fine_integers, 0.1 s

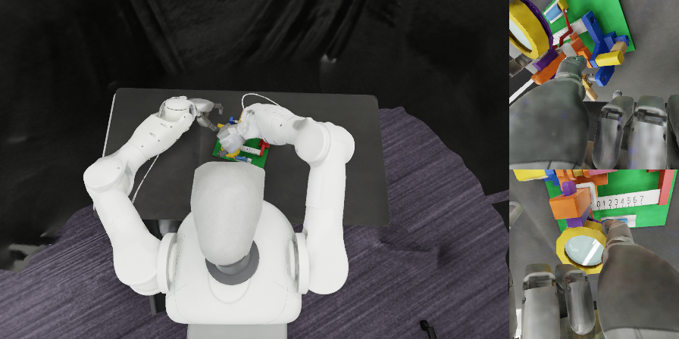R 441 26 120, 35 13 -93, 41 -91 2, 71, tips -49 -59 201, -46 -144 198, -17 -77 100, 3 -78 93, 23 -84 83. L 547 84 112, -16 -34 -93, 99 -11 -13, 65, tips -52 59 201, -51 135 201, -20 75 101, 1 77 96, 18 80 85. Camera -9 -42 1240, 30 -2 -95, -2 -100 1
44055,2626,12044,-29591,-6408,-5777,7139,-4873,-5935,20083,-4628,-14417,19834,-1723,-7734,9982,273,-7841,9319,2263,-8373,8338,54677,8397,11185,21707,19925,-5294,6486,-5241,5917,20117,-5127,13527,20119,-1966,7496,10055,76,7703,9564,1808,8029,8539

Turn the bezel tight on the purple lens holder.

44038,2449,12045,-30031,-4723,-5878,6515,-4875,-5932,20083,-4628,-14419,19834,-1723,-7734,9981,272,-7841,9318,2263,-8373,8338,54670,8401,11174,21729,19906,-5294,6761,-5225,5959,20115,-5103,13468,20120,-1965,7493,10058,82,7694,9573,1801,8042,8529
